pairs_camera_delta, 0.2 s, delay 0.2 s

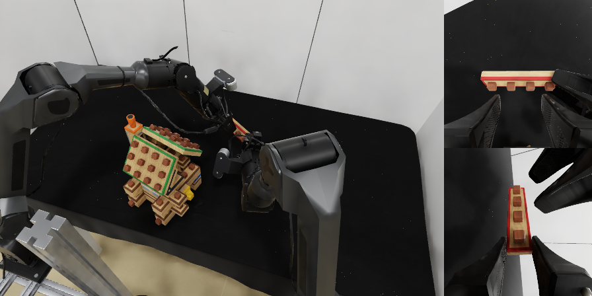R 71 -15 820, -2 -57 82, 15 -81 -56, 31. L 10 -67 823, 50 44 74, 52 53 -67, 52. Camera 736, 0 -63 -77

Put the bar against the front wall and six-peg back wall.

R: position x=+0 y=-1 z=-1 rotation rx=+0.3 ry=+0.0 rz=+0.0 grip=-31 | L: position x=+3 y=+4 z=+4 rotation rx=-0.4 ry=+0.0 rz=+0.5 grip=+1
